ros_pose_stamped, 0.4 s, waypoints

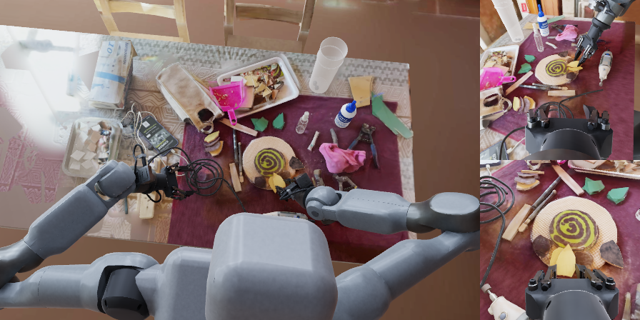R 389 -127 23, 37 34 -87, 67 -74 0, 37. L 327 167 186, 28 -63 -73, -94 -34 -6, 70. Camera 21 7 1380, 31 2 -95, 10 -99 2
right_pose: {position: {x: 0.3892, y: -0.1270, z: 0.0233}, orientation: {x: -0.902, y: -0.345, z: -0.241, w: 0.094}}
right_gripper: {position: 0.0375}
left_pose: {position: {x: 0.3270, y: 0.1670, z: 0.1864}, orientation: {x: 0.755, y: -0.543, z: 0.317, w: 0.186}}
left_gripper: {position: 0.0701}

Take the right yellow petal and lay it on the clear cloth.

right_pose: {position: {x: 0.3903, y: -0.1289, z: 0.0311}, orientation: {x: -0.902, y: -0.348, z: -0.239, w: 0.091}}
right_gripper: {position: 0.0000}
left_pose: {position: {x: 0.3279, y: 0.1625, z: 0.1866}, orientation: {x: 0.749, y: -0.553, z: 0.313, w: 0.187}}
left_gripper: {position: 0.0619}
